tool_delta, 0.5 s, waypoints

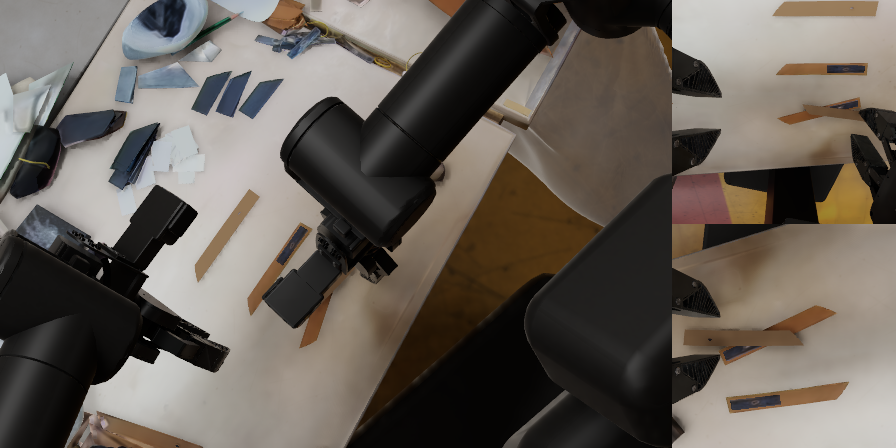R 20 1167 210, 0 100 0, -72 0 69, 36. L -139 1079 89, 44 88 -15, 72 -45 -52, 31. Camera 1205, 0 98 21, 100 0 0

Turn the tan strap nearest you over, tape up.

R490501508500500500499 L500500500500500500501
